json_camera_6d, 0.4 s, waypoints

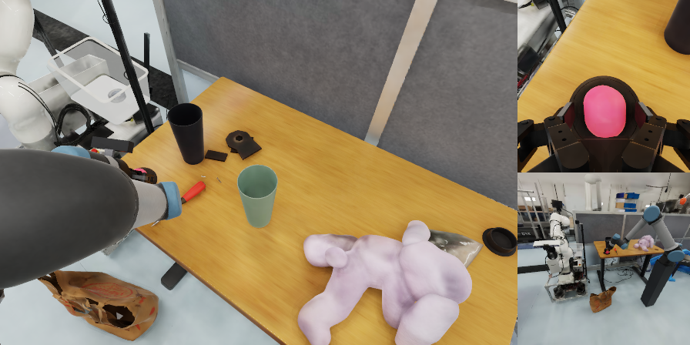R -336 14 911, 10 10 99, 99 13 -11, 68. Camera 760, -1 -60 -80
{"arm": {"position": [-0.336, 0.014, 0.911], "rotation": [0.141, -0.986, 0.085, 0.985, 0.131, -0.112], "gripper": 0.068}}

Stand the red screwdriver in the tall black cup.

{"arm": {"position": [-0.337, 0.007, 0.849], "rotation": [0.178, -0.982, 0.061, 0.976, 0.168, -0.136], "gripper": 0.028}}
